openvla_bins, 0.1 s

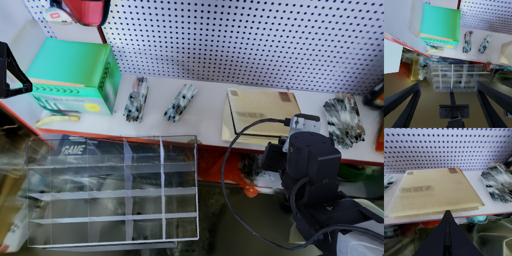R 215 30 522, 15 -45 88, 98 16 -9, 0. L -291 -60 309, -3 7 100, 100 -5 4, 98. Camera 550, 2 -52 -86

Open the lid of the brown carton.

128 128 128 128 128 128 0 128 128 128 128 128 128 255
